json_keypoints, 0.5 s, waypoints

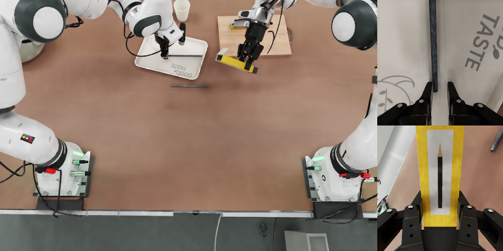R 385 -187 112, -83 29 -48, 56 44 -70, 45. L 503 150 26, 1 3 -100, -100 1 -1, 22. Camera -222 21 1028, 35 2 -94, 2 -100 -1
{"right": {"points": [483.8, -221.5, 169.9, 366.2, -201.0, 134.9, 403.0, -172.4, 89.2]}, "left": {"points": [501.3, 147.0, 145.9, 481.9, 150.5, 25.7, 523.8, 150.0, 26.2]}}

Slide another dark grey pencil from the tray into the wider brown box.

{"right": {"points": [483.9, -221.5, 170.0, 377.5, -192.2, 121.0, 391.9, -181.1, 103.2]}, "left": {"points": [510.4, 142.1, 136.6, 488.6, 142.8, 16.7, 530.7, 142.7, 16.5]}}
